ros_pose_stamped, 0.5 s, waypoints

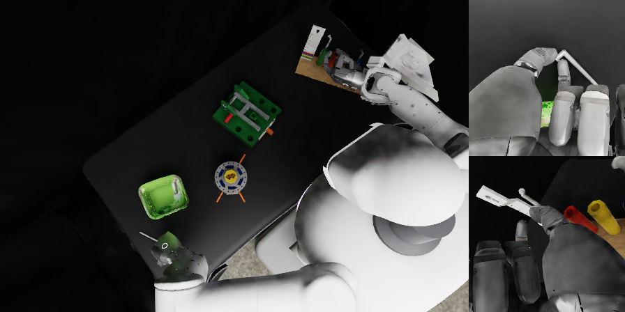R 491 -360 173, 92 -38 -7, -38 -92 0, 14, tips -40 -84 193, -38 -105 192, -22 -78 94, -2 -80 88, 17 -86 79. L 283 496 7, -10 18 -98, 87 48 0, 8, tips -46 88 186, -47 104 187, -27 82 91, -7 83 86, 12 89 76. Camera 222 258 1208, 16 -11 -98, -59 -81 -1
right_pose: {position: {x: 0.4911, y: -0.3604, z: 0.1730}, orientation: {x: 0.718, y: -0.141, z: 0.669, w: 0.134}}
right_gripper: {position: 0.0141}
right_thumb: {thumb_x: -0.0404, thumb_y: -0.0842, thumb_z: 0.1929}
right_index: {index_x: -0.0378, index_y: -0.1049, index_z: 0.1925}
right_middle: {middle_x: -0.0224, middle_y: -0.0783, middle_z: 0.0941}
right_ring: {ring_x: -0.0023, ring_y: -0.0799, ring_z: 0.0884}
right_little: {little_x: 0.0167, little_y: -0.0855, little_z: 0.0787}
left_pose: {position: {x: 0.2834, y: 0.4955, z: 0.0066}, orientation: {x: -0.505, y: -0.857, z: -0.054, w: 0.089}}
left_gripper: {position: 0.0075}
left_thumb: {thumb_x: -0.0463, thumb_y: 0.0880, thumb_z: 0.1860}
left_index: {index_x: -0.0467, index_y: 0.1041, index_z: 0.1870}
left_middle: {middle_x: -0.0273, middle_y: 0.0820, middle_z: 0.0910}
left_ring: {ring_x: -0.0073, ring_y: 0.0833, ring_z: 0.0862}
left_little: {little_x: 0.0121, little_y: 0.0887, little_z: 0.0760}

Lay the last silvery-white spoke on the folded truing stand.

right_pose: {position: {x: 0.4906, y: -0.3595, z: 0.1724}, orientation: {x: 0.718, y: -0.143, z: 0.668, w: 0.132}}
right_gripper: {position: 0.0162}
right_thumb: {thumb_x: -0.0401, thumb_y: -0.0849, thumb_z: 0.1926}
right_index: {index_x: -0.0376, index_y: -0.1041, index_z: 0.1921}
left_pose: {position: {x: 0.2862, y: 0.4960, z: 0.0066}, orientation: {x: -0.505, y: -0.857, z: -0.054, w: 0.088}}
left_gripper: {position: 0.0000}
